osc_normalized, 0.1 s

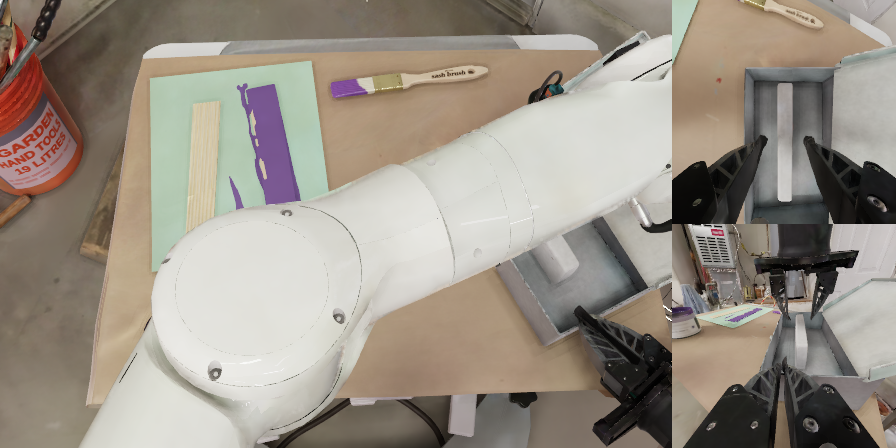R 322 -211 66, 82 47 -33, 50 -87 0, 0. L 452 -186 86, 22 0 -98, 37 -92 9, 50. Camera 173 55 719, 39 -3 -92, -7 -100 0

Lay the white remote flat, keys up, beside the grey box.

[0.000, 0.000, 0.000, 0.000, 0.000, 0.000, 1.00, 0.001, 0.000, -0.013, 0.000, 0.000, 0.000, -0.18]
